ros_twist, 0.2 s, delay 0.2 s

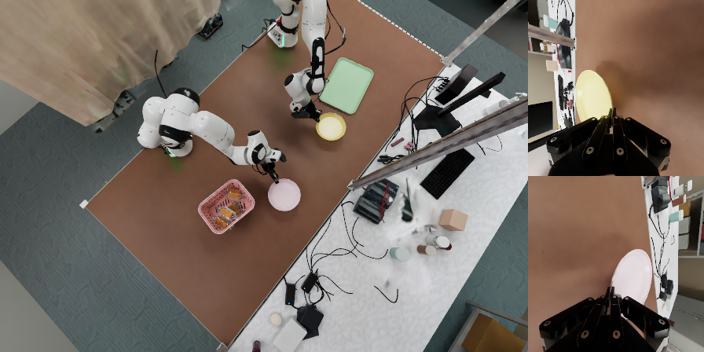R 609 -316 75, 66 -18 -73, 70 -22 68, 6. L 551 157 71, 65 15 -75, -73 -17 -66, 4. Camera 724 -554 1405, -14 16 -98, 75 66 0

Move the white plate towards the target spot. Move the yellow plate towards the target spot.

right_twist: {linear: {x: 0.117, y: -0.035, z: -0.039}, angular: {x: 0.04, y: 0.06, z: -0.20}}
right_gripper: {position: 0.000}
left_twist: {linear: {x: 0.103, y: 0.092, z: -0.003}, angular: {x: -0.01, y: -0.01, z: 0.01}}
left_gripper: {position: 0.000}
